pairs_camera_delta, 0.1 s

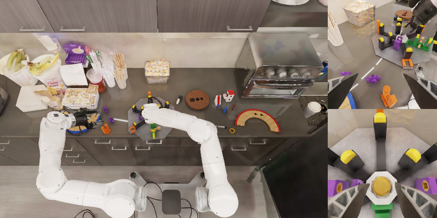R -82 27 1347, -5 2 100, 100 -8 5, 40. L -387 46 1209, 62 -10 77, 61 68 -41, 77. Camera 1234, -1 -51 -86

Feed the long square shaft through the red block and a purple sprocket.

R: position x=+1 y=-6 z=-29 rotation rx=-0.2 ry=+0.0 rz=-0.1 grip=+1 | L: position x=-1 y=-6 z=+13 rotation rx=-4.5 ry=-4.6 rz=-4.9 grip=-41
